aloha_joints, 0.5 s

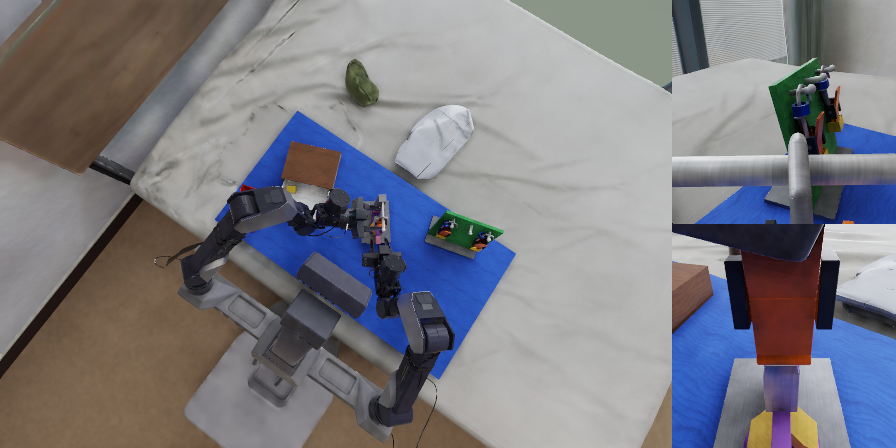R joints 38 117 -38 -63 -10 -14, 375 -60 115, 65 45 -61, 57 -82 0, 39. L joints -37 116 -61 -50 -13 23, 422 -25 195, 53 -77 -37, -82 -57 0, 51. Camera 208 -14 1204, 13 9 -99, 55 -83 -1
[-0.651, 2.029, -1.058, -0.880, -0.219, 0.400, 0.54, 0.668, 2.044, -0.667, -1.099, -0.172, -0.241, 0.41]

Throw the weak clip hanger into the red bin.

[-0.651, 2.029, -1.058, -0.880, -0.219, 0.400, 0.55, 0.706, 1.874, -0.444, -1.136, -0.212, -0.228, 0.42]
